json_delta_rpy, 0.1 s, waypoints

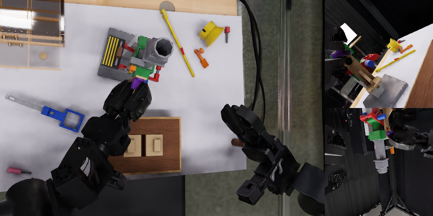R 311 -163 264, 68 71 19, -7 -20 98, 16. L 363 52 220, 77 -54 -34, 19 71 -68, 14. Camera 292 202 876, 4 -30 -95, -1 -95 30

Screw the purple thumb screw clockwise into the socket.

{"right": {"position": {"x": 0.1, "y": 0.0, "z": 0.2}, "rotation": {"roll": -0.2, "pitch": 0.4, "yaw": 0.2}}, "left": {"position": {"x": -0.1, "y": 0.1, "z": -0.1}, "rotation": {"roll": 0.4, "pitch": 0.4, "yaw": 0.1}, "grip": 0.14}}
